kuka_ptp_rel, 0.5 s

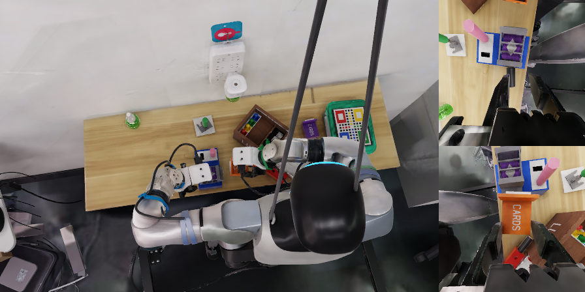R joints -61 -8 77 5 46 58 10, 178 101 93, -6 48 -87, 100 4 -5, 42. L joints 13 84 -28 -6 -18 -3 -38, 136 251 94, 12 -37 -92, -97 -24 -3, 30. Camera -71 178 1220, 27 0 -96, 0 -100 0

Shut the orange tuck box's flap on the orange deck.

R: PTP_REL {A1 15.04, A2 0.00, A3 -17.07, A4 -0.78, A5 9.55, A6 3.54, A7 -17.35}
R: GRIP(0.0)
L: PTP_REL {A1 19.93, A2 -10.22, A3 3.88, A4 -11.70, A5 -6.56, A6 -14.23, A7 29.01}
L: GRIP(30.3)
